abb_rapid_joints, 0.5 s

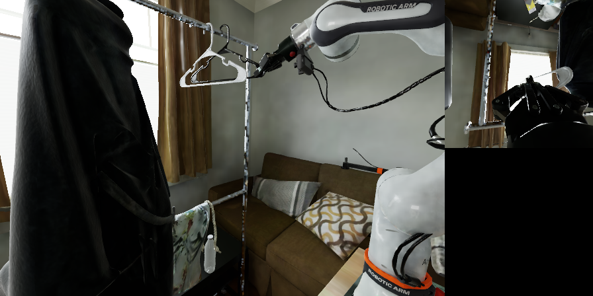R joints 17 -47 -10 -129 3 143 -14, 467 46 1001, 85 25 -47, -28 96 0, 7. Camera -82 613 833, 80 -58 -17, -58 -81 0
MoveAbsJ [17.0,-47.0,-10.0,-128.6,3.5,143.2,-13.6], vmax, fine, tool0;
g_MoveTo 6.7;

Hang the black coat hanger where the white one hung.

MoveAbsJ [16.1,-50.7,-9.5,-125.4,2.8,136.3,-13.0], vmax, fine, tool0;
g_MoveTo 0.2;
